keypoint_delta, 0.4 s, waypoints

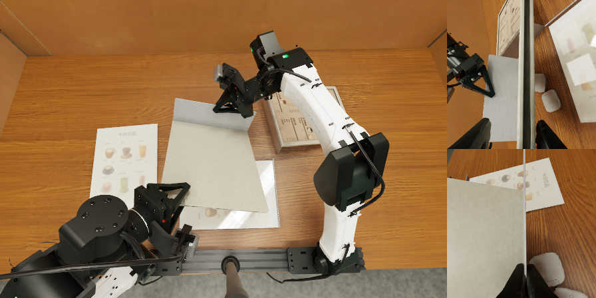R -16 581 323, -82 55 -15, 0 27 96, 2. L -81 482 78, 59 57 57, -22 80 -56, 34. Camera 793, 0 94 34, 100 0 0

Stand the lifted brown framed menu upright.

R500500500501502505501499496 L500500499507474519492529480
